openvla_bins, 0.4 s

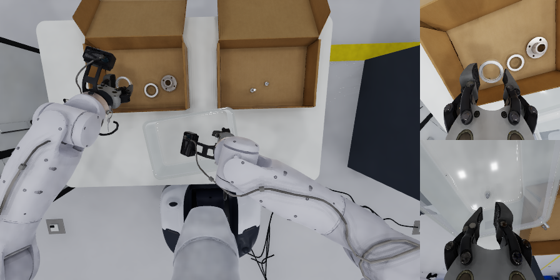R 31 0 637, -13 -22 97, 20 -96 -19, 22. L -273 -172 606, 11 -59 80, 96 28 7, 48. Camera 710, 1 19 -98

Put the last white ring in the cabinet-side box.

126 128 137 126 130 124 51 126 124 136 128 130 118 8
